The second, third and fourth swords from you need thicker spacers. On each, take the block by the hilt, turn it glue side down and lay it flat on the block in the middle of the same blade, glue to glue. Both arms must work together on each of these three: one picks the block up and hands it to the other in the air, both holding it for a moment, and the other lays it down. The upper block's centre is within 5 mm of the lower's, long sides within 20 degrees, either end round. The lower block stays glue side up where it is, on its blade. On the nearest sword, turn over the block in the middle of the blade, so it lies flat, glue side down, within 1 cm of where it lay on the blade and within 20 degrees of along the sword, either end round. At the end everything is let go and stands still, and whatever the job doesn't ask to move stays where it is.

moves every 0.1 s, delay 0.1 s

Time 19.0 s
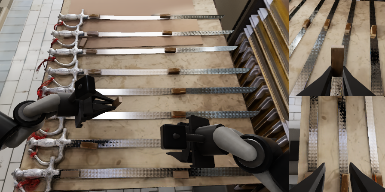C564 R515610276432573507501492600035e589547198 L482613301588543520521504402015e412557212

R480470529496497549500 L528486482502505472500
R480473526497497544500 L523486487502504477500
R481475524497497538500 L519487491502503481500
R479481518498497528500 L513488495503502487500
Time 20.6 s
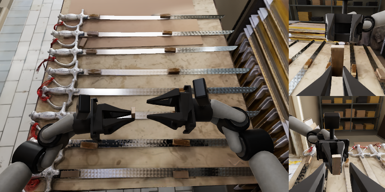C564 R501597292400496499499500600035e564570208 L494607292599497513513499401015e423571207

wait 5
R497501499500500500496
R495502499
R490504499500500501493
R486506500500501501495
R484508500
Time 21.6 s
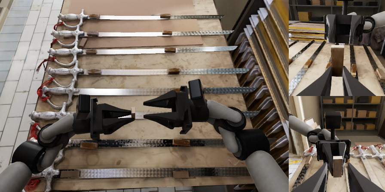C564 R498597292400496498498500600028e563571208 L494607292599497513513499401015e423571207

R484508500
R489506500
R492504500
R497502501500501500495
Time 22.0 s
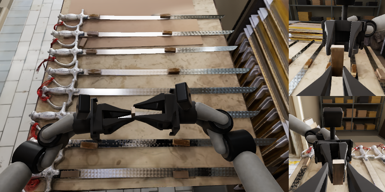C564 R493600291400496498498500600026e560572209 L494607292599497513513499401015e423571207

R499502501500501500495e501497502
R501502501500501500490e502497502
R502500501499501500490
R502499501499500500490
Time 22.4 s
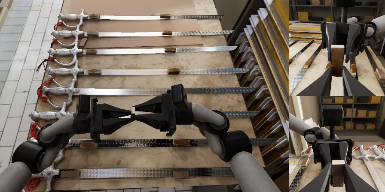C564 R492601291400496498498500600016e560571210 L494607291599497513513499401015e423571207

R502499500499500500492
R502499501500501500495
R502500501500501500495
R502500500500500500505
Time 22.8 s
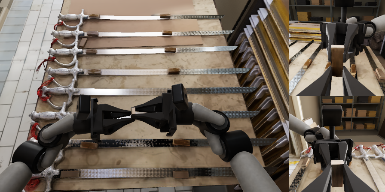C564 R492601291400496498498500600015e560571210 L494607291599497512512499401015e423571207

hold
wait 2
L499500501500499500517
L499500501500500500517
R502500500 L494500499500500500512
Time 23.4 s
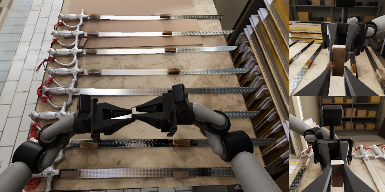C564 R492601291400496499499500600015e560571210 L494607292599497513513499401025e423571207

R502499500 L490500497
R509499501501500499500 L481503496500501503500
R514500503501501497500 L476503496501501506500
R519501508503503490500 L474505498501500515500
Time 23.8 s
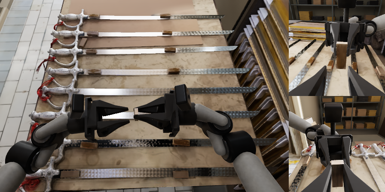C564 R495602291400498499499501600015e563570209 L488607291599501514514500401031e419568206

R519501512504505483500 L475505501502500523500
R521501519507507472500 L472506503502502534500
R522504522508507465500 L467508504502502540500
R528505527509508458500 L460508506503504547500
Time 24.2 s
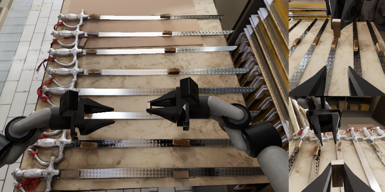C564 R502603297404525508506494600015e570563209 L480609292593533514513506401031e409559206

R532503531510508453500 L457507508503505551500
R533501532509506450500 L458504509502507551500
R533499533509505450500 L460501509501507549500
R527497532507503456500 L466502507499507542500
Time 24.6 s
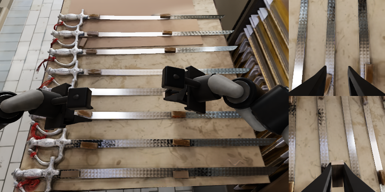C564 R519609309449583522506477597015e575546217 L459614295542590509498511401031e405538213

R521496530505502461500 L477502506498508536500
R512501523502501470500 L484506507497506527500
R509504519502501477500 L487510507498504520500
R504510513501501486500 L493514506498502511500
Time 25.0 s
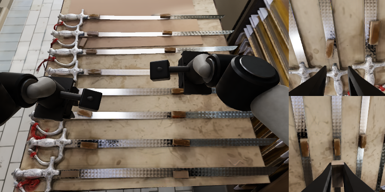C564 R527609318488595528497471596015e569538225 L452615298507600505486506401031e410531220

R498514508500500493500 L499516504498501505500
R496513505 L500514503
R495512504 L502514501
R494508503 L503510500
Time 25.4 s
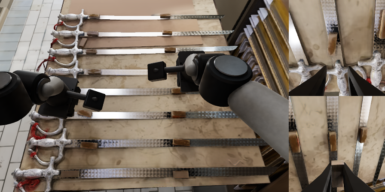C564 R528614321498596528496472596015e563539228 L450620300499600504486504401031e415533223

R495504503 L502506499
R496500504 L502503499
R497499503 L501503499
R497499502 L501503498
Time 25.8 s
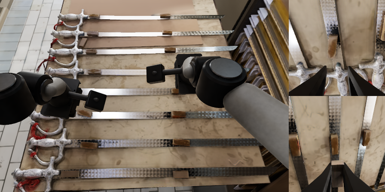C564 R528616321498596527495472596015e561540228 L450621301500600503486503401031e416534224

R497499502 L502503498
R497499502 L502502498
R497499502 L501501499
R497499502
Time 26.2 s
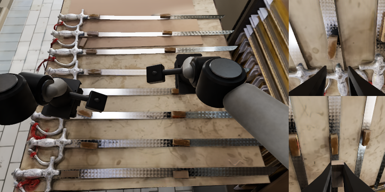C564 R528616321498596528495472596015e561540228 L450622300500600503485503401031e416534224

R497499502
hold
hold
hold
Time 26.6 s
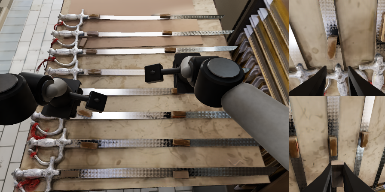C564 R527615322498596528495472596015e561540229 L450622300500600503485503401031e416534224

hold
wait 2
R500502501 L500502501500501500500
R500504501 L500505502500502500500
R499511503 L500510504500504500500
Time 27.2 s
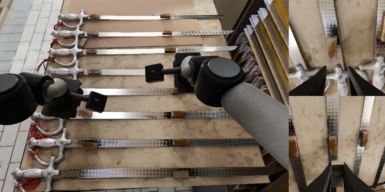C564 R527616322498596529495471596015e560540229 L450623300499600503484503401031e416535224

R498517504 L500514507500506500500
R497523504 L500517508501505500500
R496525504 L501519507501503500500
R496524503 L503517505
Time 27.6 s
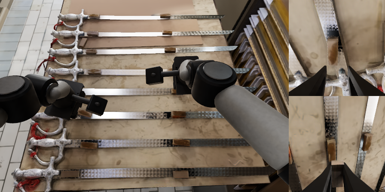C564 R528624325498596529495471596015e555543230 L449630302498600502477501403031e420538225

R496521502 L503513504
R496514501 L503505504501500499495
R497508500 L501501504501500499495
R497503500 L501499503501500499490
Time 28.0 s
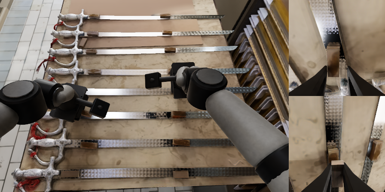C564 R527630325498596528495472596015e550546231 L450633303499600501476501403026e422540226

L500499503501500499490
L500499502501500500490
L500499502501499500492
L500499502501499500493
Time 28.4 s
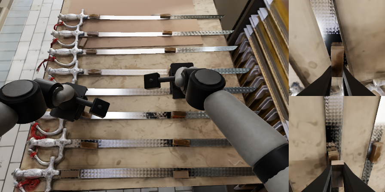C564 R526630325498596529495471596015e550546231 L450633303499600502476502403015e422540226

L500499501501500500493
L500499501501500500495
L500499500500500500505
L500499500
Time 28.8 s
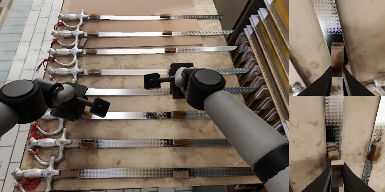C564 R526630325498596528495471596015e550546231 L450633303499600503476502403015e422540226

hold
R500502501
R500503501
R499504500
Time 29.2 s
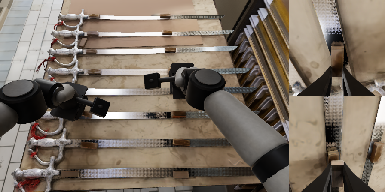C564 R527631325498596528495471596015e549546231 L450633303499600503476502403015e422540226

R498504500
R499503500
hold
hold
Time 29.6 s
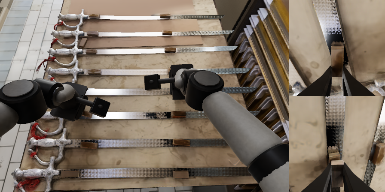C564 R527632325498596528495472596015e548546232 L450633303500600503476503403015e422540226

hold
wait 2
R500500500500500500532 L500497500
R500500500500500500532 L500493500
R500500500500500500523 L498486501
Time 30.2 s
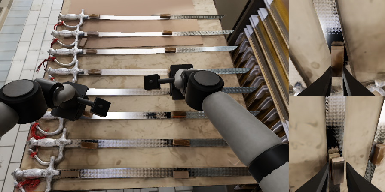C564 R526632325498596528495472596042e548546232 L451632304500600503475503403015e422540226

R500500500500500500505 L497481500500499499500
R500498500 L500481499500498496500
R500498500 L502485498500498493500
R500495499 L506491496499498489500
